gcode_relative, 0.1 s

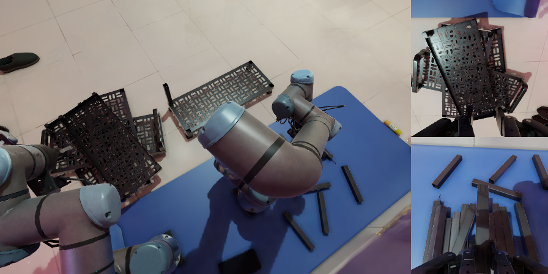R 91 -529 134, -50 -2 -87, -3 100 0, 22. L 377 290 421, 45 2 -89, 1 100 3, 36. Camera -2 24 1003, 34 -20 -92, -51 -86 0

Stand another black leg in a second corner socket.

T1 G91 G1 X1.3 Y1.3 Z0.1 A0.4 B-0.2 C0.3 S0.4
T2 G91 G1 X0.0 Y0.0 Z0.0 A0.0 B0.0 C0.0 S36.4
